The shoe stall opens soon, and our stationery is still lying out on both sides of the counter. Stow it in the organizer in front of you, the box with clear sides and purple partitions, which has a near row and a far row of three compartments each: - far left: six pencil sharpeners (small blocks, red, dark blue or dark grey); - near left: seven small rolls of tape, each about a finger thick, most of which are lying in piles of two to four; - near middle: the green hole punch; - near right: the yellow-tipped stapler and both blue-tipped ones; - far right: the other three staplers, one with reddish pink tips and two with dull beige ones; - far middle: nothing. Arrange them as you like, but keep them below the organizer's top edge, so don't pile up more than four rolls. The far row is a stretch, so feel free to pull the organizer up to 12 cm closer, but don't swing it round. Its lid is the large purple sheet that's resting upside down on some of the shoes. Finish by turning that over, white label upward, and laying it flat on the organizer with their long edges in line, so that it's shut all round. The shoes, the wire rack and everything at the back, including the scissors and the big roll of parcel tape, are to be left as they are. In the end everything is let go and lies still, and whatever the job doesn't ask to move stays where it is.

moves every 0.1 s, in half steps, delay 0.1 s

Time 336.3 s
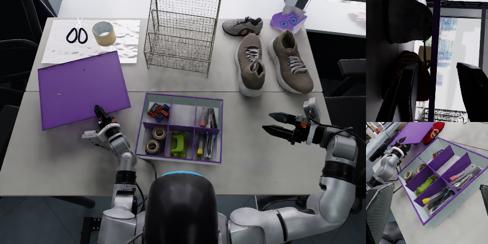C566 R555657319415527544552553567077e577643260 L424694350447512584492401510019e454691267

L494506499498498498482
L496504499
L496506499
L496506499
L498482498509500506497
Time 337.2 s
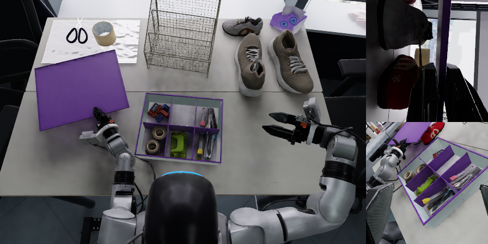C566 R555657319415527544552553567077e577643260 L423692347446508584494400506004e453691266

L503452484511500508497
L500472498507500507497
L502484500505500505497
L502484500505500505497
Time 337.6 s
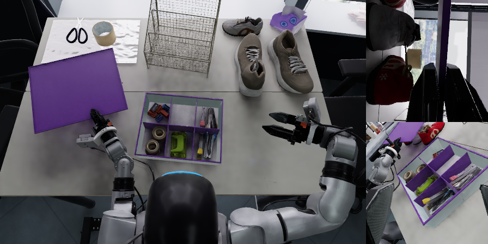C566 R555657319415527544552553567077e577643260 L423687344446505584496400503004e454692263

L500484500505500505497
L500484500505500505497
L500490500
L500494500
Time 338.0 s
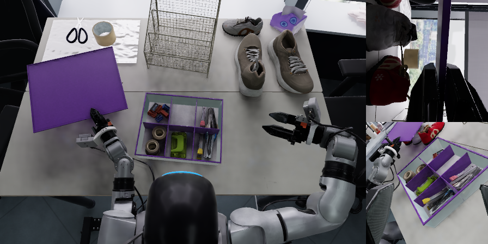C566 R555657319415527544552553567077e577643260 L423685344446502584498400501004e454692263

hold
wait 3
L509492495499498516497
L518482489496494532497
L523476484495492542497
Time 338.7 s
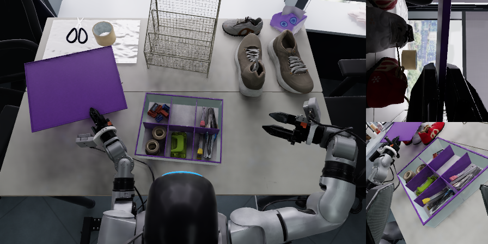C566 R555657319415527544552553567077e577643260 L423683343445497583506400501004e454692262

L527480482492492543497
L525482482492490543497
L525482482492490545497
L525482482492490545497
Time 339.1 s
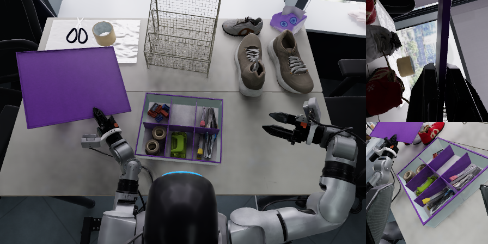C566 R555657319415527544552553567077e577643260 L427679341443486581529404504004e455693261

L526484480492490545497
L528484481492490545497
L528486481494490546497
L528488479494490546497
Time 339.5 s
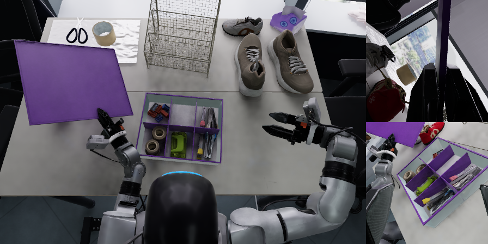C566 R555657319415527544552553567077e577643260 L433674338446472579557418510004e455693259

L528490479492490543497
L530490477488490543497
L535490476486490542497
L537492474486490542497
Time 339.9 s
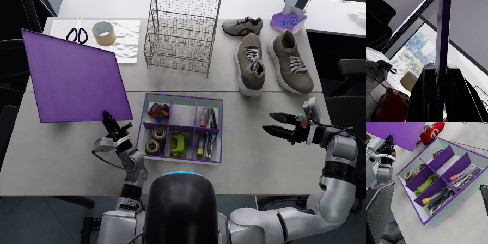C566 R555657319415527544552553567077e577643260 L438672334451463579576437518004e455694256

L539490474486490542497
L539492474486488542497
L539494474486488542497
L539498472487488540497
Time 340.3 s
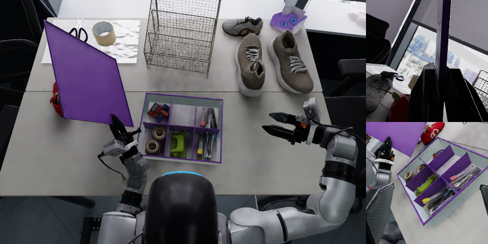C566 R555657319415527544552553567077e577643260 L445670330458457580589462526004e455694251

L539500472487488540497e514502466
L537502472487488540497
L537500472487488540497
L535502474487492540497
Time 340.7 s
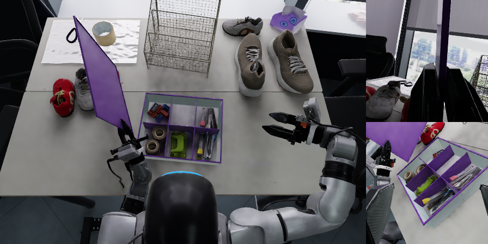C566 R555657319415527544552553567077e577643260 L451670327465454581593486533004e456694247

L537504476487496538497
L534506478487502538497
L532506477487508538497
L530506477485510538497
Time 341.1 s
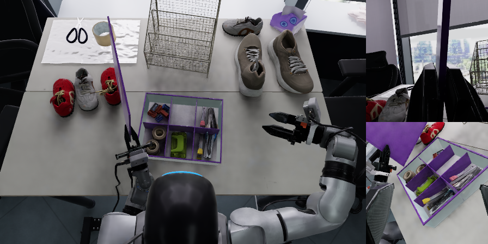C566 R555657319415527544552553567077e577643260 L457671323477453585593514533004e454693241

L530508479486510536497
L528508479488510536497
L528510479488510536497
L528510479488510536497
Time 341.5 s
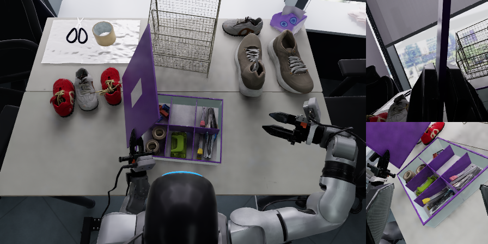C566 R555657319415527544552553567077e577643260 L463672320496457590589540523004e450691236

L528510481488508536497
L526510480488508536497
L525512482488508536497
L525512482489508537497
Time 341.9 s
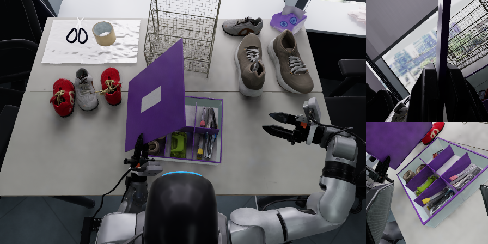C566 R555657319415527544552553567077e577643260 L469674317513466593577563512004e446689232

L525512484489506539497
L525512484491504539497
L523512486493502539497
L525512486493502539497
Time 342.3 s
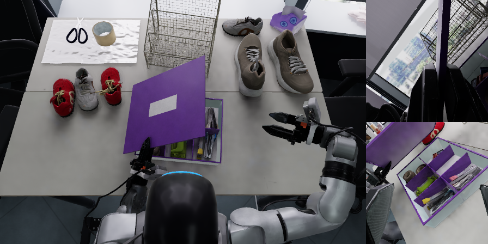C566 R555657319415527544552553567077e577643260 L475677314527479594555583503004e444687230

L525512486493504539497
L525514486495504540497
L525514486495504542497
L516510491495500526497
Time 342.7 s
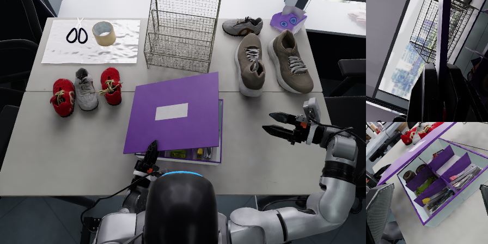C566 R555657319415527544552553567077e577643260 L479679313534490594534594498004e443686230

L514506492496500522497
L514508492497502520497
L516506491496502522497
L511502494498502512497
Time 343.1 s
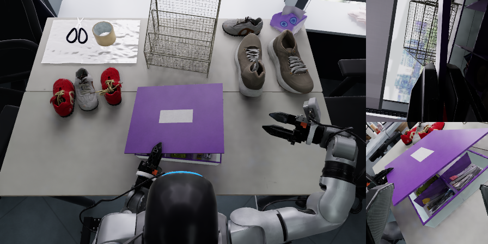C566 R555657319415527544552553567077e577643260 L483681312537500593515599494004e443686230

L509502494500500512497
L511504494500502514497
L514506492497502518497
L516504493497502516497
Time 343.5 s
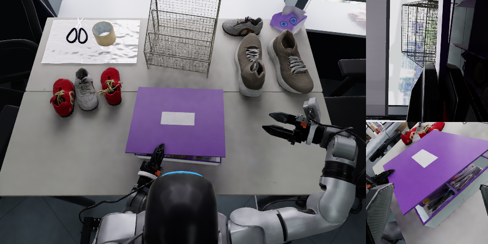C566 R555657319415527544552553567077e577643260 L484683311538506592503600492004e443687230

L511500494499500508497
L505498495
L503496494
L503498496
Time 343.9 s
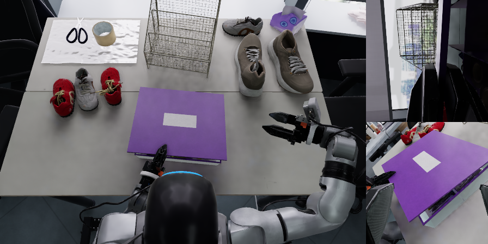C566 R555657319415527544552553567077e577643260 L485683311538509592497600492004e444687231

L503498496
L503498496
L503498496
hold
hold
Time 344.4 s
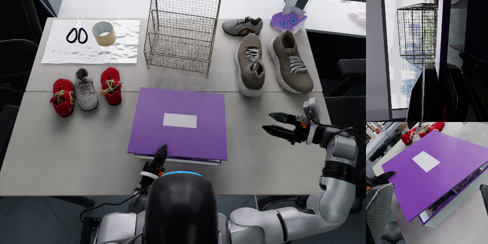C566 R555657319415527544552553567077e577643260 L486683311537508592498600492004e444687230

hold
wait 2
L505516505500504500497
L510530510500508500497
L508542510498506502497
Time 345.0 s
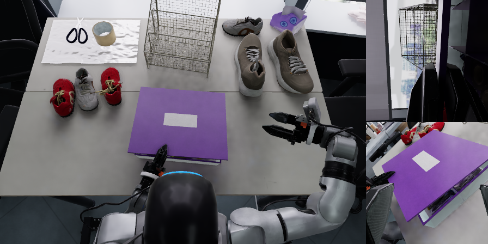C566 R555657319415527544552553567077e577643260 L486683311539507592500600493004e444687230

L505546505
L499542504
L498544502
L498530500498500502514
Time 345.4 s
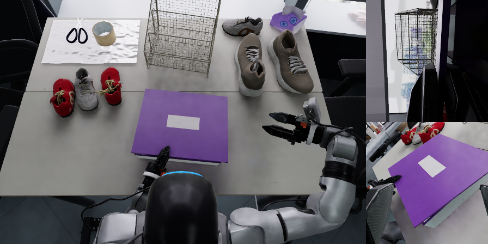C566 R555657319415527544552553567077e577643260 L487689312540505591500600494004e444688231

L498518500495500503509
L494512487496500501505
L491514472
L488514463
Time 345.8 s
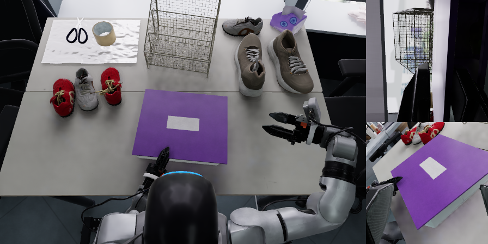C566 R555657319415527544552553567077e577643260 L486692310540507592501600493013e443686230

L488514463
L488516465
L490520466
L482498464
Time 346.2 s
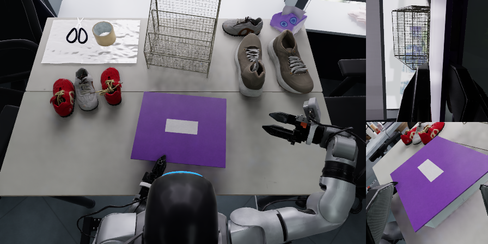C566 R555657319415527544552553567077e577643260 L484693304539506592501600493013e441682224

L476476461
L464432473500502502540
L453404488502500502540
L466432498500500502534
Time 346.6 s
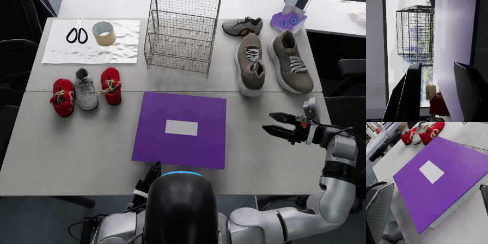C566 R555657319415527544552553567077e577643260 L479685298541506591500600493046e437675219

L484468501500500502514
L493498503498498502505
L496508499
L496510499495500503500
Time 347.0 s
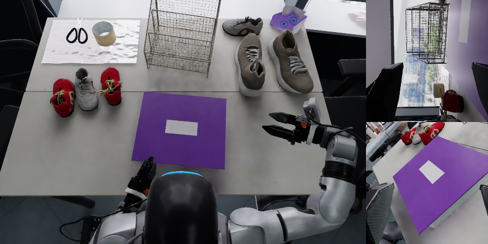C566 R555657319415527544552553567077e577643260 L477679298541504591501600495059e434671218

L496510499495500503500
L498510500
L498508500
L498506500
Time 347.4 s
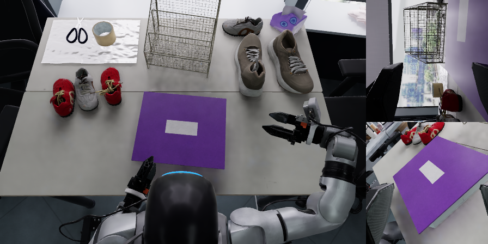C566 R555657319415527544552553567077e577643260 L477680298541506591500600494060e433671218

L498504500
hold
hold
hold
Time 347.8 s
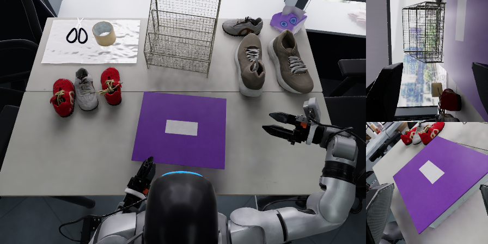C566 R555657319415527544552553567077e577643260 L476680298541507591500600493060e433671218

hold
hold
hold
hold
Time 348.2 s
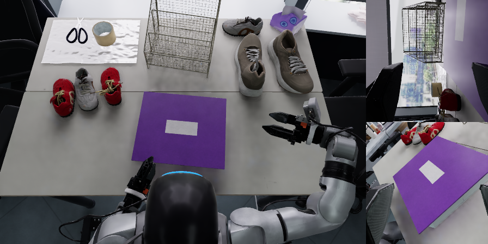C566 R555657319415527544552553567077e577643260 L476680298541507591500600493060e433671218

hold
hold
hold
hold
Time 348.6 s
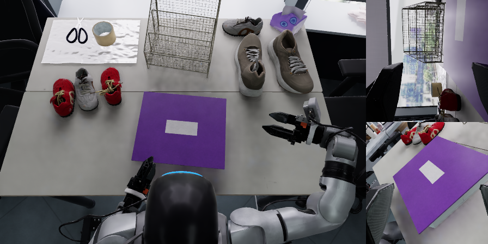C566 R555657319415527544552553567077e577643260 L476680298541507591500600493060e433671218

hold
hold
hold
hold
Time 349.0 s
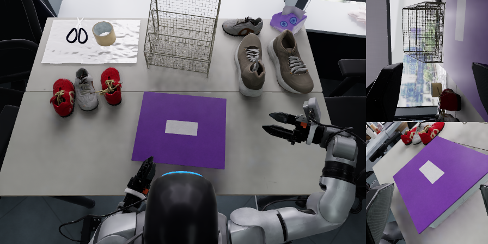C566 R555657319415527544552553567077e577643260 L476680298541507591500600493060e433671218

done
